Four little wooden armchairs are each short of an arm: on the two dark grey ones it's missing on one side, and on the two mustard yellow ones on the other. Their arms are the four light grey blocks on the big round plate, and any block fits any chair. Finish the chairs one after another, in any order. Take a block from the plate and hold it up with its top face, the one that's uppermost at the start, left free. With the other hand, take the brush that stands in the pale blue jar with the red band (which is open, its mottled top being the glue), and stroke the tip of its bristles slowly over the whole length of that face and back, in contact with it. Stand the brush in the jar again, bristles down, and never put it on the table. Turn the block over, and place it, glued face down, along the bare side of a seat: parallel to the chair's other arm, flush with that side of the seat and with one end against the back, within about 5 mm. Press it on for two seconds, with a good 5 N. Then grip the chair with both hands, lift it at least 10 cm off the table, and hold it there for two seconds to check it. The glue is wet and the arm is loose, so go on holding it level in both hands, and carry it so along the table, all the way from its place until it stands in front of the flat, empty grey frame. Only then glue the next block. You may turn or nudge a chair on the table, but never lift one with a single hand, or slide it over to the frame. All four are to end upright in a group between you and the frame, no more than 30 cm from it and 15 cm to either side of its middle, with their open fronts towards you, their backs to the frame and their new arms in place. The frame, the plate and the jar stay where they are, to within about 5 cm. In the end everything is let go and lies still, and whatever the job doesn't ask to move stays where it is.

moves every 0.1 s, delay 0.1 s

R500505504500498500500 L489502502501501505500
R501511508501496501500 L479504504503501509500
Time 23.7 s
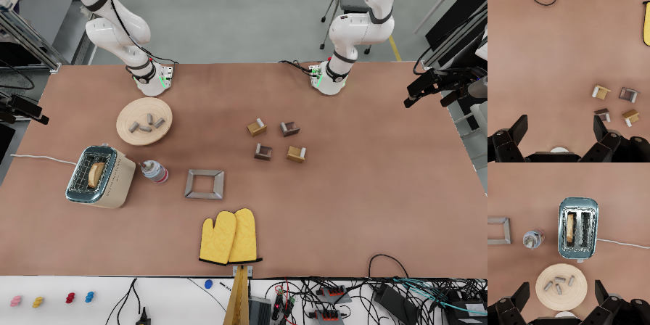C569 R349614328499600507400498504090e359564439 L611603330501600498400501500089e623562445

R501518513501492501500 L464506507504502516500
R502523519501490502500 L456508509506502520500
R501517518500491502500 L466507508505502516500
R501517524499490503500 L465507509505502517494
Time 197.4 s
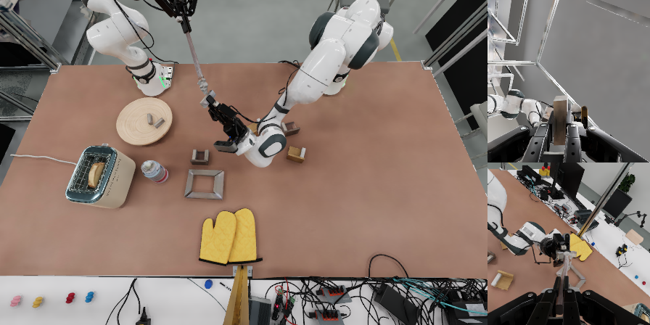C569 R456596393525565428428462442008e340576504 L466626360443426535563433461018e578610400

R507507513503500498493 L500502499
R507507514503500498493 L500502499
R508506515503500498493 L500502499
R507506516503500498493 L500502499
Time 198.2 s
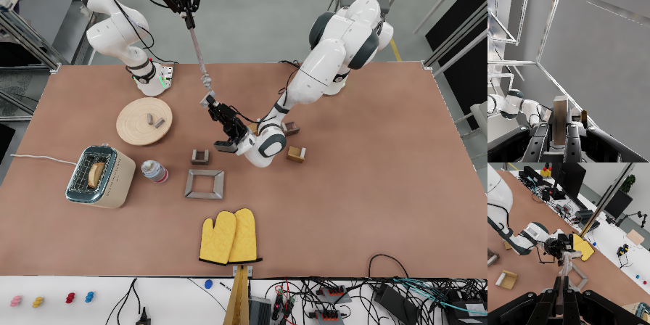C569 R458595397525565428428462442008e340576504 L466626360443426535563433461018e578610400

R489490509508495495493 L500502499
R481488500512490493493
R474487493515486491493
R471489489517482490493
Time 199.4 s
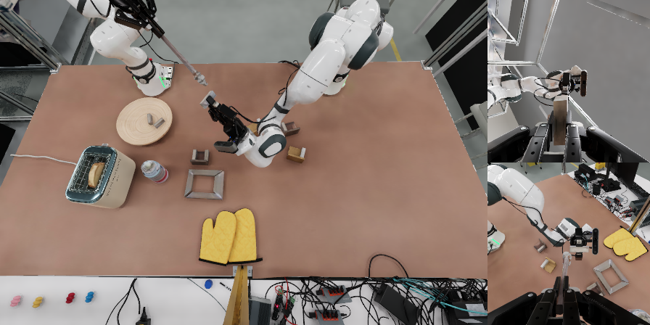C569 R439591382560576475454507412008e319575481 L466627360443426535563433461018e578610400

R501499475517480487493
R505496482512485489493
R507494484510488490493
R507492487508490491493
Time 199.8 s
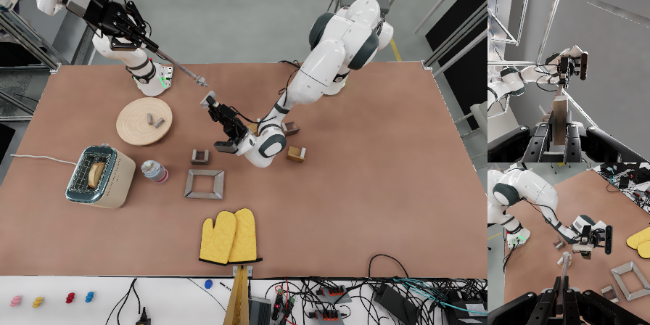C569 R436595373568573497470525408008e318573467 L466626360443426535563433461018e578610400

R505491489507491491493
R504490491505492492493
R504490492503494493493
R505489495502496493493
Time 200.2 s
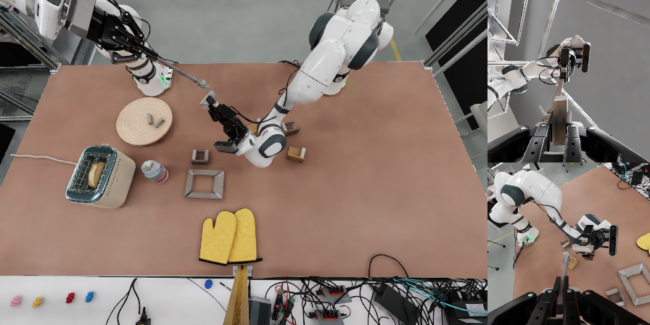C569 R436597368570571507477532408008e321572460 L466626360443426535563433461018e578610400

R506489496501497493493
R505490496501497494493
R504491496501498494493
R504491496501498494493
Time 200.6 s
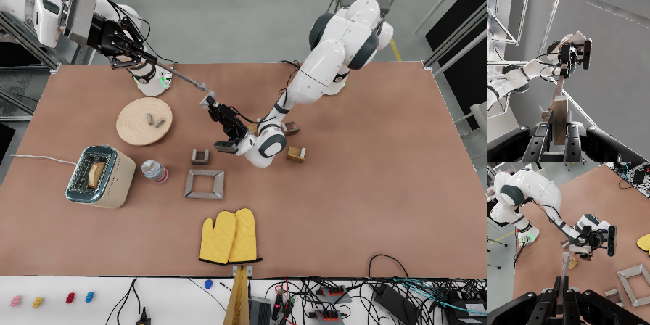C569 R436597365570571508478533408008e322571458 L466626360443426535563433461018e578610400

R505490497501498493493
R506488500501498493493
R506487502501498493493
R506487503501498494493
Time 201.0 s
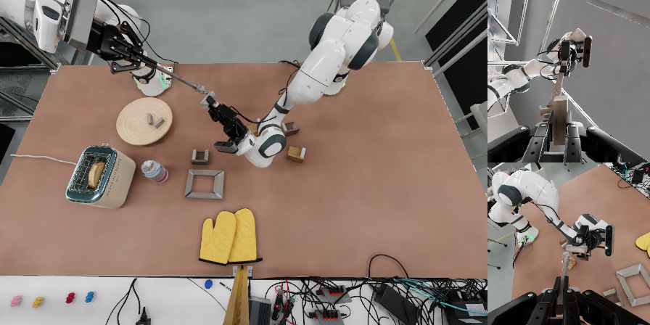C569 R435598363570571508477533408008e323570457 L466626360443426535563433461018e578610400

R506487504500497494493
R506487504500497494493
R505489504501498494493
R504491503501499495493
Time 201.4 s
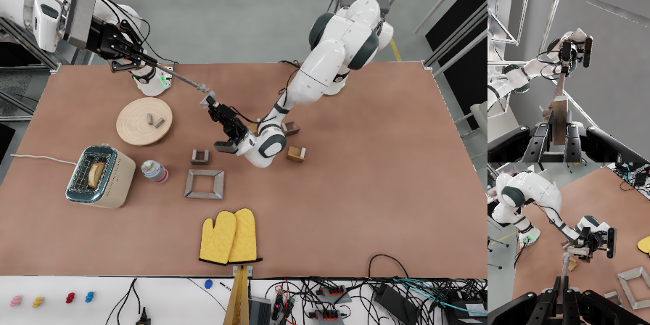C569 R436597364572569509480533408008e324570457 L466626360443426535563433461018e578610400

R502494502501500497493
R500497500
hold
R498502500
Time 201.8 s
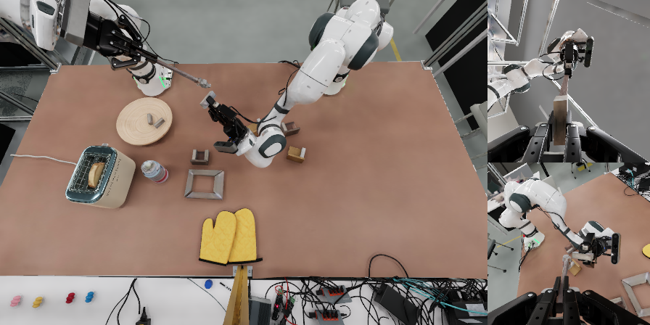C569 R437594364574566510482535408008e324570457 L466627360443426535563433461018e578610400

R498503500
R499503500
R499503501
R500503501
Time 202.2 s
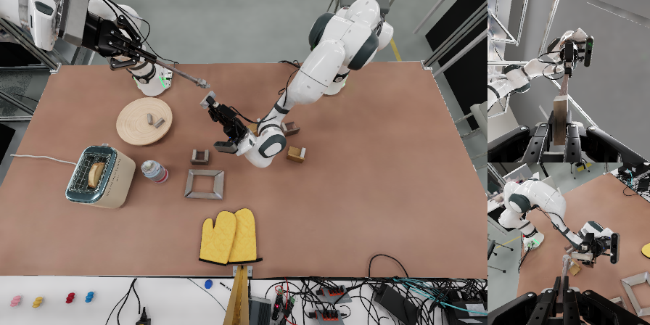C569 R437595364574566510482535408008e324570457 L466627360443426535563433461018e578611400

R500502502
R500502501
hold
hold
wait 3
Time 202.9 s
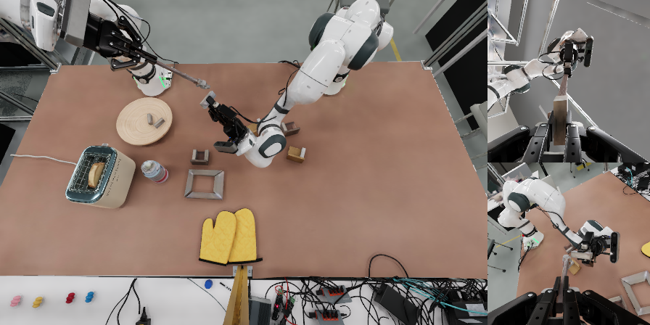C569 R437595364574566510481535408008e324570457 L466627360443426535563433461018e578611400

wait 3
R501498502499501497493
R502497504498503493493
R502499500498503493493
R501500498499502493493
R500501496500501494493
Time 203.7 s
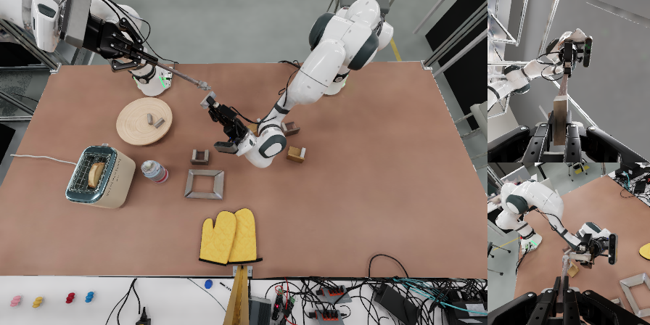C569 R437596363576565508480534408008e324570458 L466627359443426535563433461018e578611400

R500502494500500495493 L499499502
R500503491500500496493 L499499503
R501504490500500497493 L499499503
R502504488 L499499502
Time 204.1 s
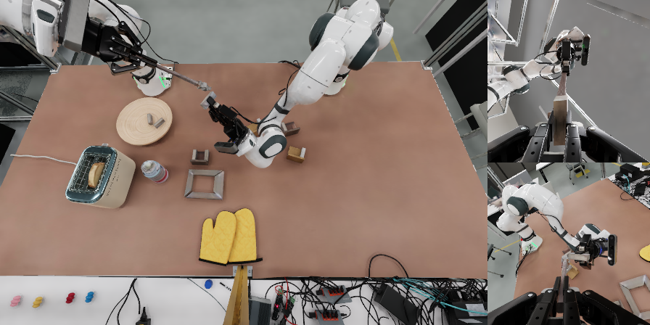C569 R436597362577563508481534408008e323570458 L466627359443426535563433461018e578611400

R502504486 L499499502
R501504485 L499499502
R500503484 L499499503
R499502483 L499499503
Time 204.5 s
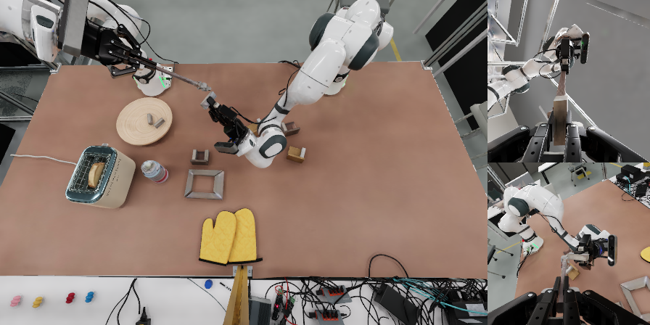C569 R436597361578562509482535408008e323571457 L466627359443426535563433461018e578611400

R497502481 L499499503
R496502480 L499499503
R496502478 L499499502
R496502479
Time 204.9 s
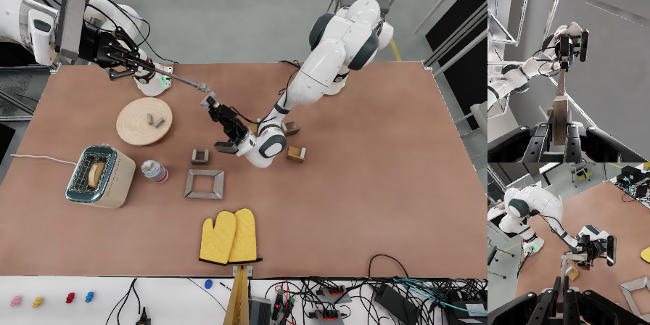C569 R435598359579561509483536408008e322571457 L466626359443426535563433461018e578611400

R497502479
R498502478
R498502478
R498502478
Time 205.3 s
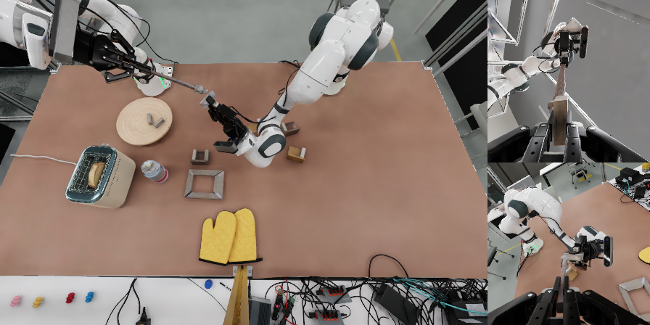C569 R433598357579560509483536408008e322571456 L466626360443426535563433461018e578611400

R498502479
R498502479
R499502480
R499502480
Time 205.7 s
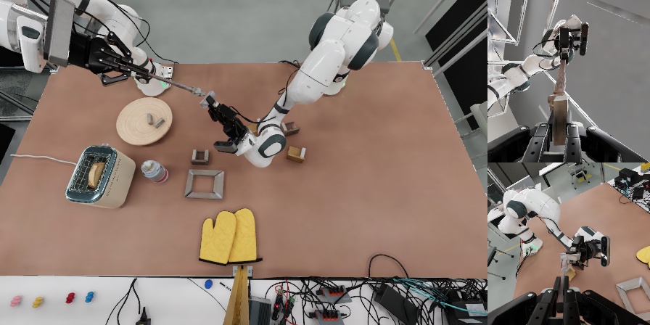C569 R431597355579560509483536408008e323571455 L466626360443426535563433461018e578610400

R499502480
R498502480
R498502480
R498502480
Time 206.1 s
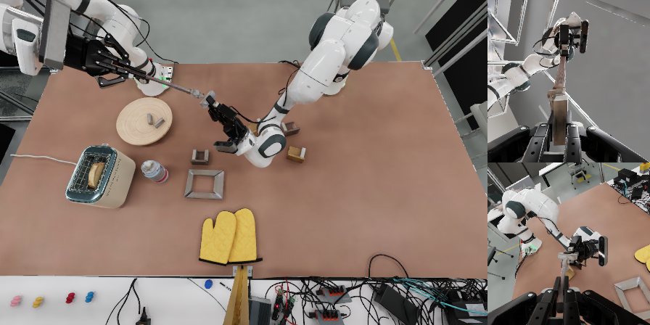C569 R430597353579560509483536408008e323571454 L466626360443426535563433461018e578610400

R498501481
R498501481
R498501481
R498501482
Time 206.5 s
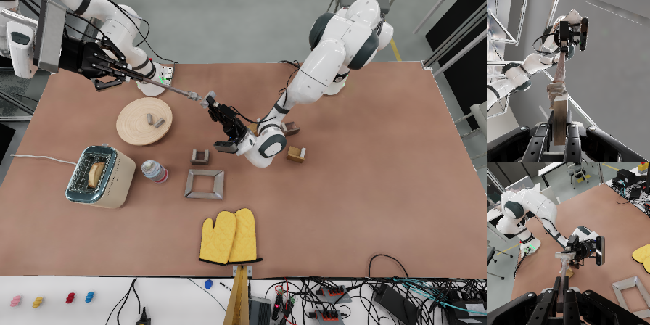C569 R429597351579560508483536408008e324570453 L466626360443426535563433461018e578610400

R498501482
R498500482
R498500482
R495497483
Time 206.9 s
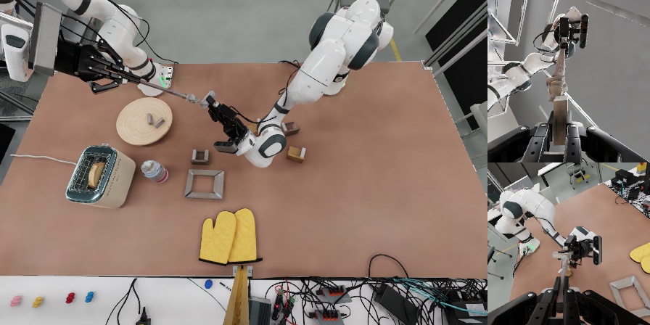C569 R427597348579561508482535408008e325570452 L466626360443426535563433461018e578610400

R494494486 L500502500
R494487496497503503493 L501503499
R494482505495505504493 L501503499
R497481516491510507493 L501503498
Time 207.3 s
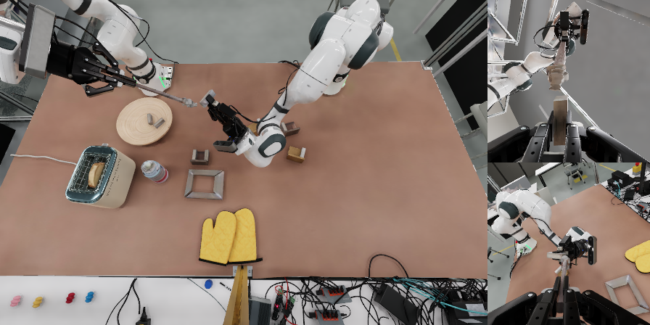C569 R425596346579561506481533408008e326569452 L466626360443426536563433461018e578610400

R498482524488515509493 L501503498
R500485533485518510493 L501502498
R500486540484518509493 L501502499
R501490542483518508493
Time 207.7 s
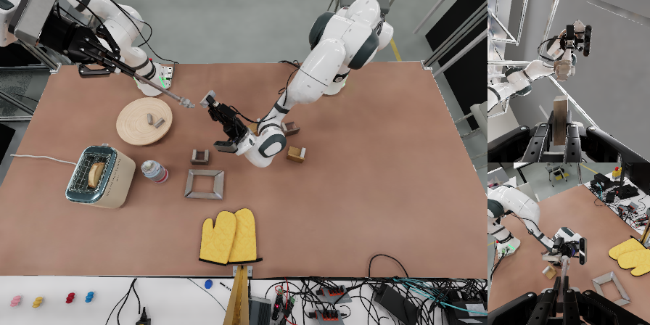C569 R427591350572569489466520408008e327569464 L466626360443426535563433461018e578610400

R502493541483518508493
R504497539483519507493
R506498536482519508493
R508500534482519508493
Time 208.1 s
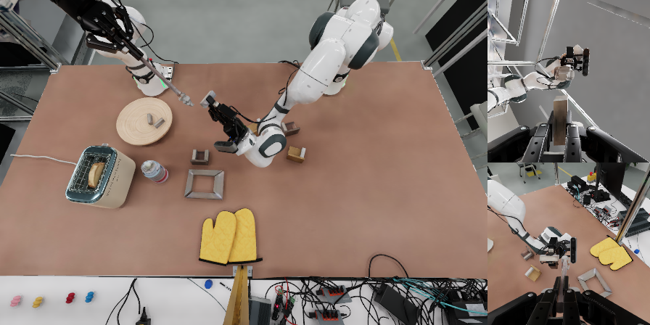C569 R431589361561572466450501413008e327571480 L466626360442426535563433461018e578610400

R509500532481519508493
R511502530481520508493
R512502528481520507493
R505499520485515505493
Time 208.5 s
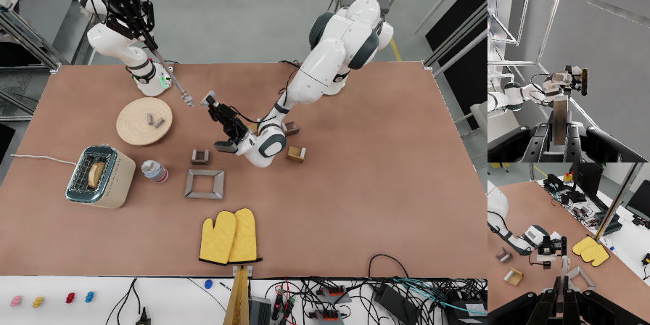C569 R438592371545570445437481424008e332574494 L466626360442426535563433461018e578610400

R503497518487512503493
R501494515488510502493
R502492514489509501493
R501490513490508500493
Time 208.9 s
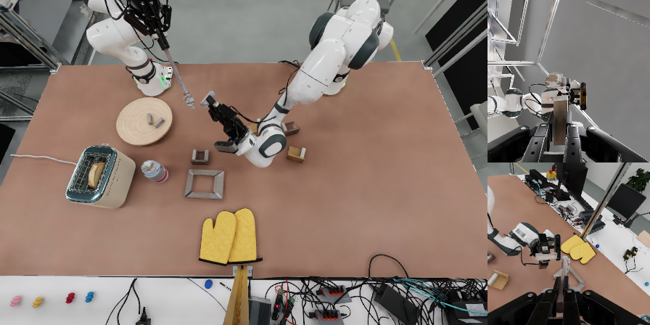C569 R443595376534567434431470434008e339576503 L466626360442426535563433461018e578610400

R500490511492506499493
R499488509493504498493
R498488508494503498493
R499488508494502498493
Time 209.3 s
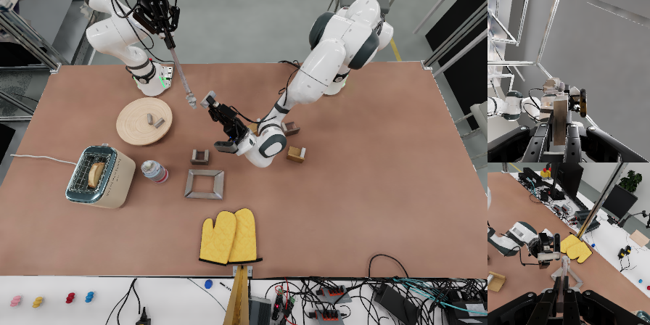C569 R446597378530566431429467437008e342577506 L466626360442426535563433461018e578610400

R499488509494502498493
R500488509494502497493
R499487508494503497493
R497486506494503497493
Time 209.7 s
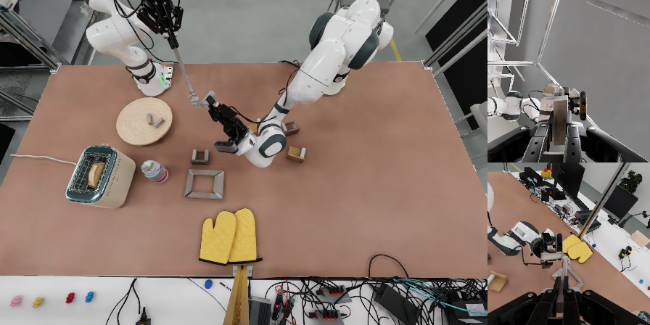C569 R447598380530566431430466438008e342577506 L466626360442426535563433461018e578610400

R496486505495502497493
R495485505495502497493
R495485505495502497493
R495485505495502497493
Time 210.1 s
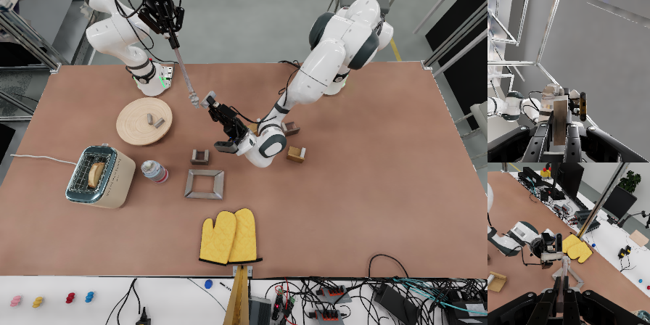C569 R448598380529565430429466438008e343577507 L466627360443426535563433461018e578610400

R495487505496501498493
R496492505497500498493
R498496504
R499500502
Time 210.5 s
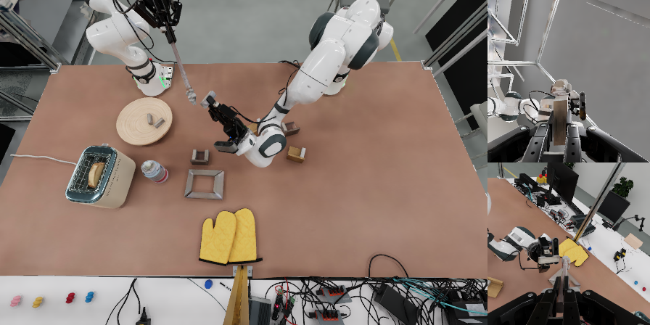C569 R446594381529562427427465441008e342579508 L466626360443426535563433461018e578610400

hold
R501502498
R501501498
R502500499
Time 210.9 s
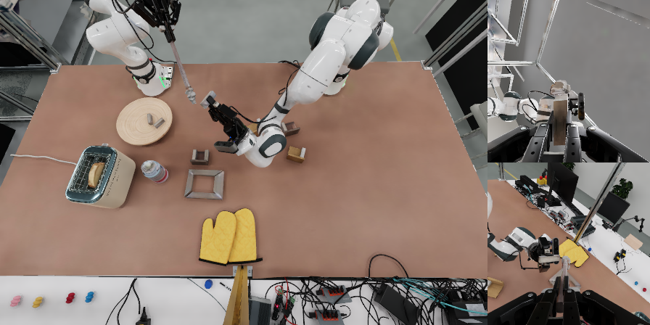C569 R446594382530561427427465441008e340580509 L466626360443426535563433461018e578610400

R502500499
R503500499
R502500499
R502500499
R502500499
R502500499
R502500499
R502500499
R502500499
R502500499
R502500499
R502499499
R502499499
R502498499
